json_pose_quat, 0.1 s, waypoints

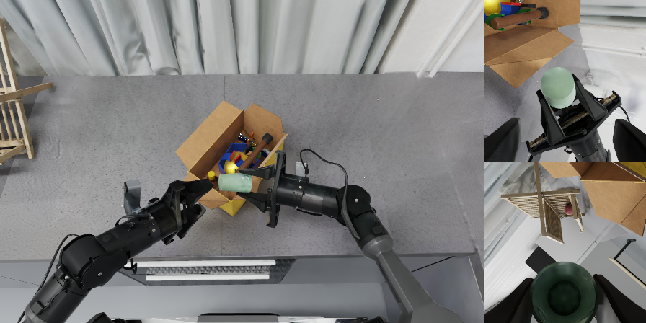R 293 -17 230, 32 92 -22, -74 10 -66, 43. L 237 66 282, 61 -68 -41, 31 -27 91, 66. Camera 6 -14 864, 47 0 -88, 0 -100 0
{"right": {"position": [0.293, -0.017, 0.230], "rotation": [0.606, -0.653, 0.429, 0.150], "gripper": 0.043}, "left": {"position": [0.237, 0.066, 0.282], "rotation": [0.513, 0.775, 0.321, 0.181], "gripper": 0.066}}

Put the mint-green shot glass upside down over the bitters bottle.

{"right": {"position": [0.278, -0.011, 0.242], "rotation": [0.618, -0.647, 0.405, 0.187], "gripper": 0.037}, "left": {"position": [0.270, 0.052, 0.261], "rotation": [0.502, 0.780, 0.319, 0.193], "gripper": 0.067}}
